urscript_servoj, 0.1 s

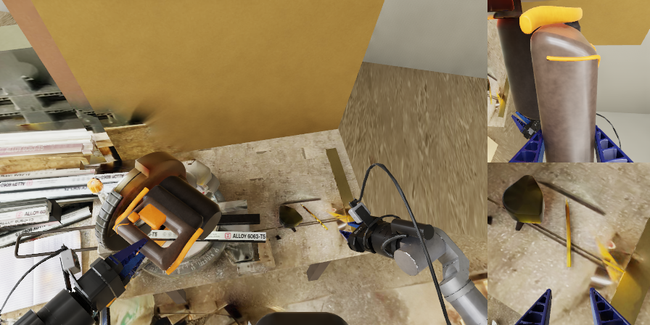R joints -26 -69 18 -109 -76 54 -100, 455 -245 114, 51 43 -74, 65 -76 0, 35. L joints 12 44 66 -138 117 68 21, 308 271 423, 79 -60 -14, 11 -8 99, 42. Camera 67 56 1196, 50 0 -87, -1 -100 -1
servoj([-0.4489, -1.2126, 0.3196, -1.9016, -1.3307, 0.9511, -1.7419]) # right
rq_move(168) # right
servoj([0.2015, 0.7715, 1.1526, -2.4068, 2.0437, 1.1865, 0.3622]) # left
rq_move(151) # left

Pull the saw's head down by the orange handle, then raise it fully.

rq_move(169) # right
servoj([0.1945, 0.8619, 1.1428, -2.4059, 2.0199, 1.1657, 0.2851]) # left
rq_move(180) # left
